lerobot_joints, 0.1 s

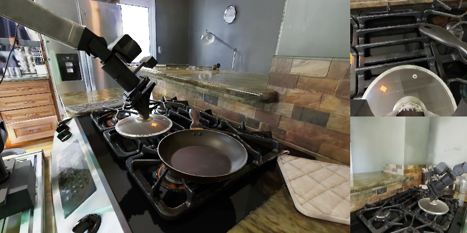R joints 1 92 65 -23 9 6, 401 -16 102, 65 -15 -75, -17 -98 5, 41. Camera 167 -536 307, 53 77 -36, 82 -57 1
{"j1.pos": 0.8, "j2.pos": 92.1, "j3.pos": 65.4, "j4.pos": -22.5, "j5.pos": 9.1, "j6.pos": 6.2, "grip.pos": 55}

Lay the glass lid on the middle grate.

{"j1.pos": 1.7, "j2.pos": 92.0, "j3.pos": 65.1, "j4.pos": -21.8, "j5.pos": 10.0, "j6.pos": 7.2, "grip.pos": 100}
